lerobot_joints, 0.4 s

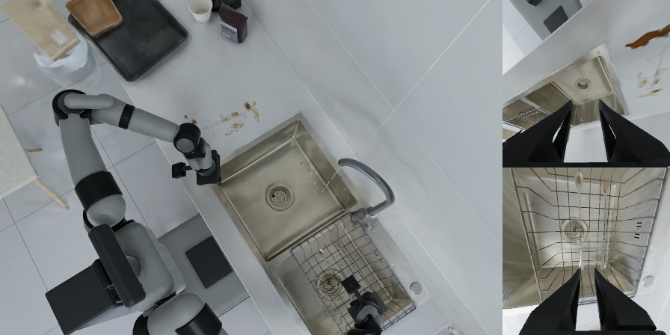R joints -45 67 -50 -75 -3 -11 -59, 474 -410 223, 15 18 -97, 99 2 16, 22. L joints -70 79 -74 -135 -70 -56 -35, 289 163 319, 18 -10 -98, 47 88 0, 42. Camera 223 -163 1567, 14 22 -97, 85 -53 0
{"right_j1.pos": -45.0, "right_j2.pos": 66.7, "right_j3.pos": -49.5, "right_j4.pos": -75.2, "right_j5.pos": -2.7, "right_j6.pos": -10.6, "right_j7.pos": -59.5, "right_grip.pos": 25, "left_j1.pos": -69.5, "left_j2.pos": 79.1, "left_j3.pos": -73.7, "left_j4.pos": -135.3, "left_j5.pos": -70.4, "left_j6.pos": -55.7, "left_j7.pos": -34.5, "left_grip.pos": 46}

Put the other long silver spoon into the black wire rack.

{"right_j1.pos": -45.7, "right_j2.pos": 67.2, "right_j3.pos": -50.0, "right_j4.pos": -75.6, "right_j5.pos": -2.4, "right_j6.pos": -9.4, "right_j7.pos": -60.6, "right_grip.pos": 26, "left_j1.pos": -69.5, "left_j2.pos": 79.1, "left_j3.pos": -73.7, "left_j4.pos": -135.3, "left_j5.pos": -70.4, "left_j6.pos": -55.7, "left_j7.pos": -34.5, "left_grip.pos": 49}
